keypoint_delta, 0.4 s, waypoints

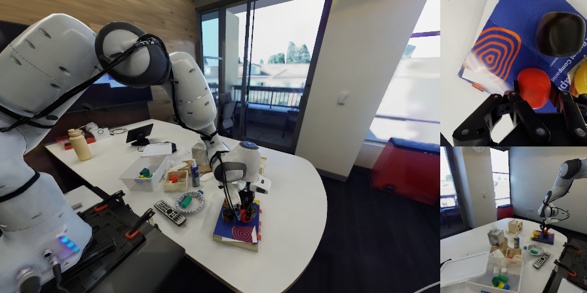R 108 567 482, 2 100 1, -33 0 95, 45. Camera 643, 0 43 90, 100 1 0

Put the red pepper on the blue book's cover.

R499500500508500476492500524
